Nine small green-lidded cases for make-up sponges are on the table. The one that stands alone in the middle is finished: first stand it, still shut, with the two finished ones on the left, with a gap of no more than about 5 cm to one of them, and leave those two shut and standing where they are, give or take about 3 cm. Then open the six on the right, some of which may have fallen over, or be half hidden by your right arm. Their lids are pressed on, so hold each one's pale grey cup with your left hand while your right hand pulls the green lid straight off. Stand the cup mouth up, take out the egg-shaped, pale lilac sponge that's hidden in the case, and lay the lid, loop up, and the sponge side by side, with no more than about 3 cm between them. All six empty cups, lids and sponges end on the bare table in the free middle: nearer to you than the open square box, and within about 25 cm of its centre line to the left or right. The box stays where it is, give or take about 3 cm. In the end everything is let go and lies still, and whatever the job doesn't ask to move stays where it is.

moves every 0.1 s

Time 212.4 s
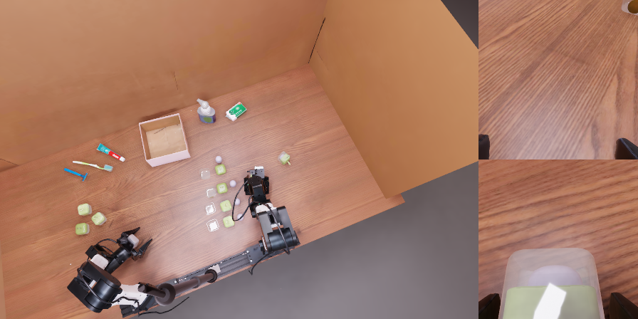C572 R520853345497569573600501504058 L403845281560541569576499435070

R500500500500500500494
R500500500500500500494
R500500500500500500494
R500500500500500500494
R500500500500500500494
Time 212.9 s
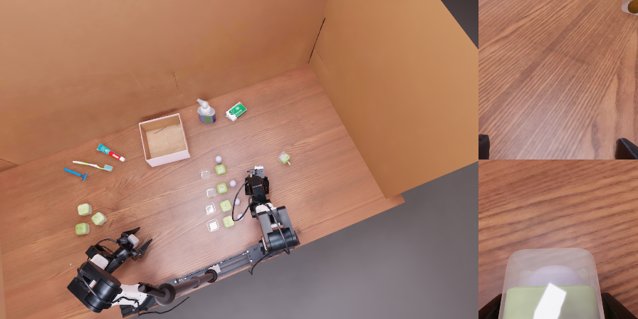C572 R520853345497569573600501504047 L403845281560541569576499435070

R500500500500500500494
R500500500500500500494
R500500500500500500495
R500500500500500500495
R498485508502500501507
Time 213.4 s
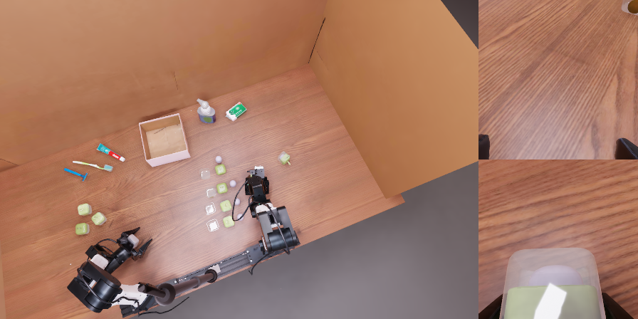C572 R520853345497569572600501504046 L403845281560541569576499435070

R496469516505500501500
R496462514506500501500
R497461511505499501500
R499471504500496500500
R499476502497493500500
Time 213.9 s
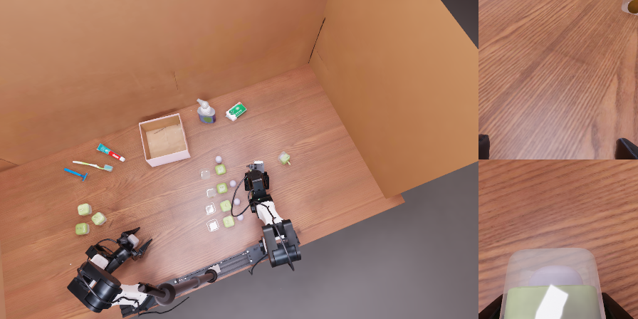C572 R520843347496570571600500505046 L403845281560541569576499435070

R498478503496490500500
R496477503496488500500
R492480499495487499500
R488483495494486499500
R485486492493482498500
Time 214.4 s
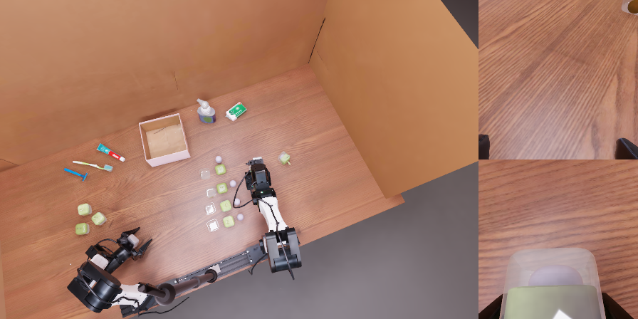C572 R519839345488580559598500519046 L403845281560541569576499435070

R484487491492479497500
R480487490492476496500
R478489489492475496500
R475491488492475496500
R471493487491474496500
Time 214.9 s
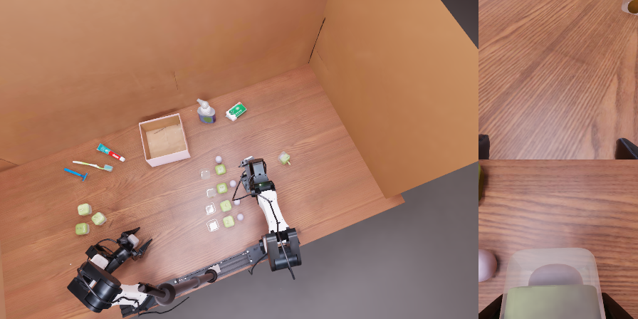C572 R513835339480589540590500545046 L403845281560541569576499435070

R470493487492474496500
R470492489493474495500
R471494488494474494500
R472495489495474492500
R474497488495475491500
